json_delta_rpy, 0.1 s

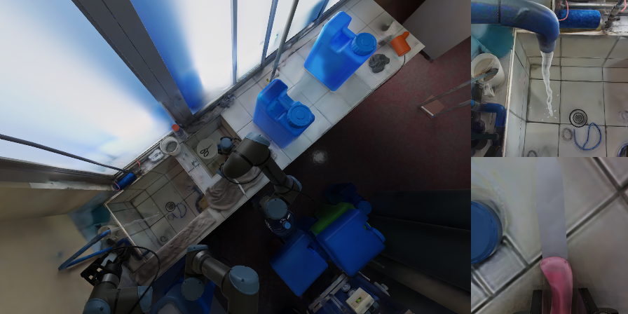R 495 -350 -177, 0 1 -100, -64 -77 0, 29. L 370 376 426, 47 2 -88, 2 -100 -1, 88. Camera 216 -193 1378, 14 -12 -98, -67 -75 0

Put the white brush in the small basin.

{"right": {"position": {"x": 0.2, "y": 0.0, "z": 1.2}, "grip": 0.40}}
